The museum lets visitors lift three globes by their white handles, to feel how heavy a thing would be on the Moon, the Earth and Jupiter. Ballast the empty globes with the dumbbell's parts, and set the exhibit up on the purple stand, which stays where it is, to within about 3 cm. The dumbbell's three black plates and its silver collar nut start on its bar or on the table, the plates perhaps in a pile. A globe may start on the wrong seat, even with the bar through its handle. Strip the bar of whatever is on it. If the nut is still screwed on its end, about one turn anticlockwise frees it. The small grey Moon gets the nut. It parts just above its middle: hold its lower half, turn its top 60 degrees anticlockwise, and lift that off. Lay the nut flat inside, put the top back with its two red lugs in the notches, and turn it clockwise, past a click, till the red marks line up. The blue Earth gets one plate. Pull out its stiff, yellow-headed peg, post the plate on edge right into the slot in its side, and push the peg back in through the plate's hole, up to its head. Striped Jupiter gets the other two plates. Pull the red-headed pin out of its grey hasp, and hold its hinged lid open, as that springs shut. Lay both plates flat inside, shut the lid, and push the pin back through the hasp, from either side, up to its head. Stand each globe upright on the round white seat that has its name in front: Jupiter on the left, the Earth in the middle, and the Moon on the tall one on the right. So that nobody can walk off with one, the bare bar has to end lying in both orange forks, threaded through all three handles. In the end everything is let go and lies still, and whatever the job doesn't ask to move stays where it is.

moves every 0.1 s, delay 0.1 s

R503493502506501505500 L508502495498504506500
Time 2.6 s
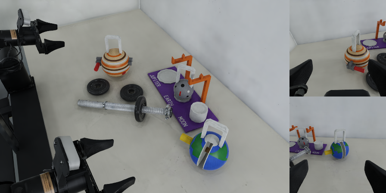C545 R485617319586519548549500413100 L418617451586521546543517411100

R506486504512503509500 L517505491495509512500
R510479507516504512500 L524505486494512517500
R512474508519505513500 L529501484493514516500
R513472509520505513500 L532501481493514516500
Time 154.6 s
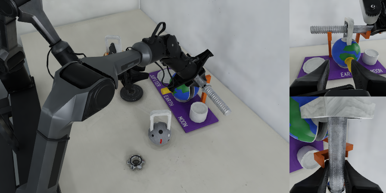C545 R543630398559576527571435529024 L499633415595521524525499403039

R499509494496500501490
R499511493495500501490
R498510494495500501490
R498510494495500501490
R498510494495500501490
R498510494495500501490
R498510494495500501490
R498510494496500501490
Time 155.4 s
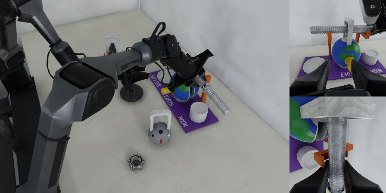C545 R543630398559576526570435529024 L499633415595521524525499403039

R498509495496500501490
R498509495497501502490
R498509495497501502490
R498508495497501502490
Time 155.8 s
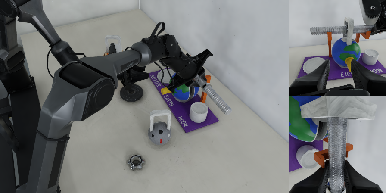C545 R543630398560576526570435530024 L499633415595521524525499403039

R499508495497501502490
R499507495498501502490
R499507496
R499507496
R499506496
R499506496
R499506496
R499506496
R499505497
R499505497
R499505497
R499504497
R499504497
R499504498
R500504498
R500504499
R500503499
R500503499
R500503499
R500502499
R500502499
R500503499
R500502499
R500502499
R500502499
R500502499
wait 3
R500502500499500500524
R500501500499500500524
R500501500500500500519
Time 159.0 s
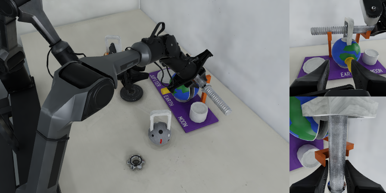C545 R543631396559577524570436530037 L499633415595521524525499403039

R500498505
R499497507
R499497507
R499497507
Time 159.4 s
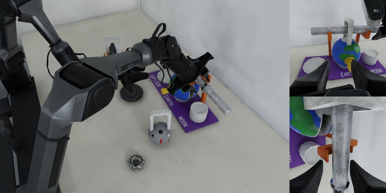C545 R543632395559577523571437531047 L499633415595521524525499403039

R505497492
R511498476
R512499474
R515498468
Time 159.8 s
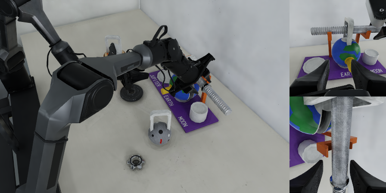C545 R546631391559577525570436531047 L499633415595521524525499403039

R514499467
R511499472
R507499483
R503499493
